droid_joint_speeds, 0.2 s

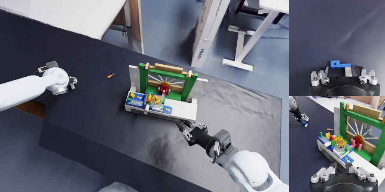R joints 16 13 -64 120 72 -22 -14, 460 -111 186, 48 66 -57, 81 -58 1, 24. L joints -31 -26 91 -85 -144 7 -54, 546 519 22, 34 36 -87, 68 -74 -4, 68. Camera 198 -45 898, 42 14 -90, 31 -95 0

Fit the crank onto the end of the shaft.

[0.00, 0.00, 0.00, 0.00, 0.00, 0.00, 0.00, 0.73, 0.05, -0.04, 0.01, 0.08, 0.00, -0.01, 0.07, 0.24]
